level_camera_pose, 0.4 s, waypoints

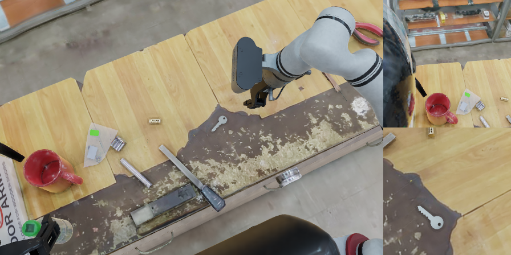R 133 821 338, -23 97 10, 3 -10 99, 37. L -216 498 13, -17 82 54, 95 -1 31, 63. Camera 911, 0 95 30, 100 0 0
R533705334477597510503490599037 L446624253483582554595499531063

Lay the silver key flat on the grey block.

R523714326500600500474500597036
